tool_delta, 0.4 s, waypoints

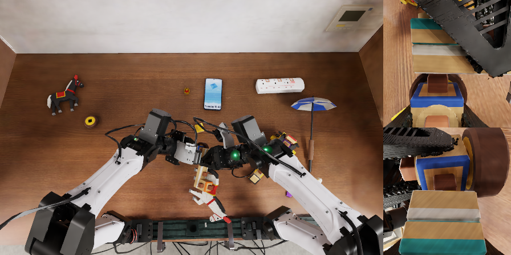R 55 714 185, -73 69 0, 68 72 15, 31. L 22 727 233, 77 63 11, -21 41 -89, 31. Camera 860, 1 92 39, 100 -1 0

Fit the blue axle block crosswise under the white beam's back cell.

R498499500500499499469 L501499500500500500469
